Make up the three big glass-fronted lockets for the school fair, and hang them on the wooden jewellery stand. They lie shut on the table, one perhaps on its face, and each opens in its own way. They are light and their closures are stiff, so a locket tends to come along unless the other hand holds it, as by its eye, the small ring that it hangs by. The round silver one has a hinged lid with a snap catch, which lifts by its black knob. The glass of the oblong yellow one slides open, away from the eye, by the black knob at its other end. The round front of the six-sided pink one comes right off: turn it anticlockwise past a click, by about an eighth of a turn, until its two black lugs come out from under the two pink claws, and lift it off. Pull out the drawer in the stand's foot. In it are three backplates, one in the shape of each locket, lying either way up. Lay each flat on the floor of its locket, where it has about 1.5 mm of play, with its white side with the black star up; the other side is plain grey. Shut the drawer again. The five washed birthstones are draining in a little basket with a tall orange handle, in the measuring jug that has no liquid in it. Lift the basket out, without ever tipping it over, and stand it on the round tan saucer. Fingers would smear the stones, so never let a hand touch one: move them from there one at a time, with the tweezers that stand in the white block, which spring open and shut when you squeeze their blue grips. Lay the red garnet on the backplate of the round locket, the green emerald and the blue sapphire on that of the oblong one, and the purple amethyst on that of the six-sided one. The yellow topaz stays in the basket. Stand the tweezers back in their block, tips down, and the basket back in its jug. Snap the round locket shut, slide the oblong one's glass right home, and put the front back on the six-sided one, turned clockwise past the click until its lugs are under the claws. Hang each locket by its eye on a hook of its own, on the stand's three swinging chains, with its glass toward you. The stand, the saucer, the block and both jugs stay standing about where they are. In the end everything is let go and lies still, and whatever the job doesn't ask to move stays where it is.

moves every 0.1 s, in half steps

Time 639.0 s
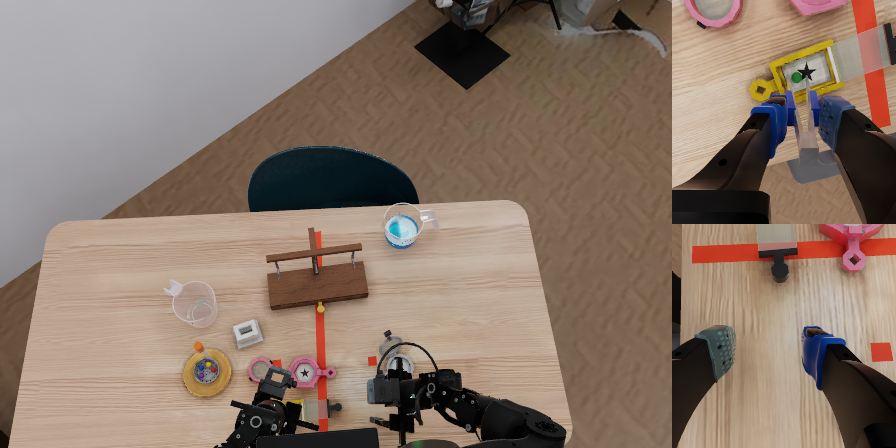C564 R516809299434576499501503600045e577737271 L473802297504596526596503472022e433753242

L497438508502498500500
L470450526506496500500
L439480535506494500500
L421498534500492504500
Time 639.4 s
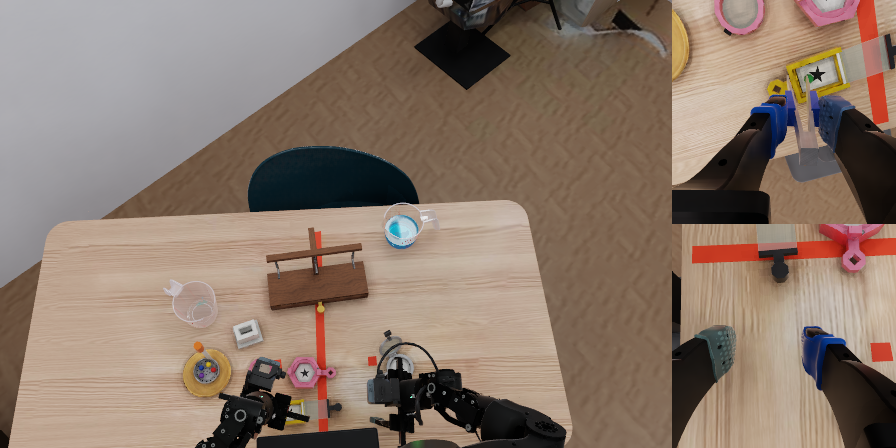C564 R516809299434576499501503600045e577737271 L467795300505596527597502475022e429751243

L446500520500494504500
L448500520500494504500
L442498527500494500500
L421498534502490504500
